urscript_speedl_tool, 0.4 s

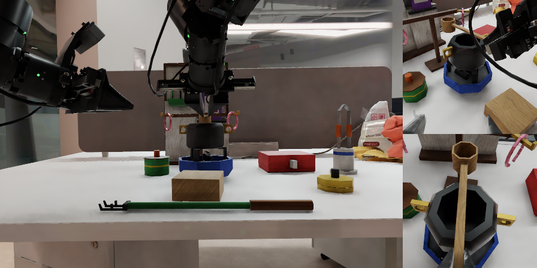R 10 -29 504, 0 57 82, 100 0 0, 7. L -140 -37 424, 69 26 67, 70 0 -72, 50. Camera 118, 0 3 100, 100 2 0

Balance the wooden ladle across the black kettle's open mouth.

speedl(in_tool([-0.018, -0.001, 0.010, 0.00, 0.00, 0.00]), a=5) # right
rq_move(255) # right
speedl(in_tool([0.000, 0.000, 0.000, 0.00, 0.00, 0.00]), a=5) # left
rq_move(107) # left
